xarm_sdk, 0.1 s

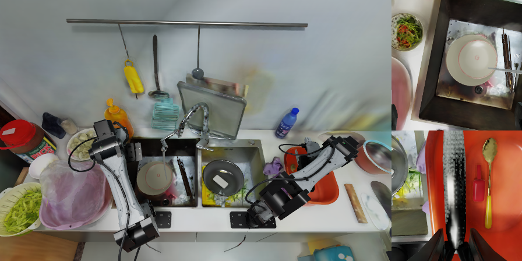R 159 -413 399, 22 4 -98, -5 -100 -5, 23. L 190 305 449, 39 8 -92, 21 -98 0, 98. Camera -185 41 1178, 56 -2 -83, 0 -100 2
right.set_servo_cartesian([158.9, -413.1, 398.5, -177.1, -12.5, -3.8])
right.set_gripper_position(197)
left.set_servo_cartesian([189.7, 304.6, 448.5, 180.0, -23.7, 12.0])
left.set_gripper_position(848)

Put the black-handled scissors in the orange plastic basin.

right.set_servo_cartesian([164.3, -442.2, 386.3, -176.3, -13.9, -1.9])
right.set_gripper_position(0)
left.set_servo_cartesian([189.8, 304.9, 448.5, 180.0, -23.7, 12.0])
left.set_gripper_position(850)
